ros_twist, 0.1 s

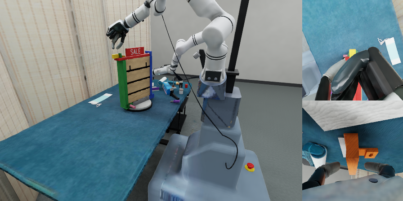R 558 -431 72, 17 -68 -71, 93 34 -10, 47, tips -4 88 130, -14 128 152, -15 87 76, -34 79 72, -51 80 66. L 528 126 407, 8 25 -96, 93 -37 -2, 28, tips 2 92 123, 21 120 149, 21 87 84, 37 78 73, 54 80 67. Camera 1 906 486, 34 -85 -40, -93 -37 -1

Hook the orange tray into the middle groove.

right_twist: {linear: {x: 0.006, y: -0.022, z: -0.019}, angular: {x: 0.00, y: 0.00, z: 0.00}}
right_gripper: {position: 0.043}
right_thumb: {thumb_x: 0.000, thumb_y: 0.000, thumb_z: 0.000}
right_index: {index_x: 0.000, index_y: 0.000, index_z: 0.000}
right_middle: {middle_x: 0.000, middle_y: 0.000, middle_z: 0.000}
right_ring: {ring_x: 0.000, ring_y: 0.000, ring_z: 0.000}
right_little: {little_x: 0.000, little_y: 0.000, little_z: 0.000}
left_twist: {linear: {x: 0.000, y: 0.000, z: 0.000}, angular: {x: 0.00, y: 0.00, z: 0.00}}
left_gripper: {position: 0.034}
left_thumb: {thumb_x: 0.000, thumb_y: 0.000, thumb_z: 0.000}
left_index: {index_x: 0.000, index_y: 0.000, index_z: 0.000}
left_middle: {middle_x: 0.000, middle_y: 0.000, middle_z: 0.000}
left_ring: {ring_x: 0.000, ring_y: 0.000, ring_z: 0.000}
left_little: {little_x: 0.000, little_y: 0.000, little_z: 0.000}
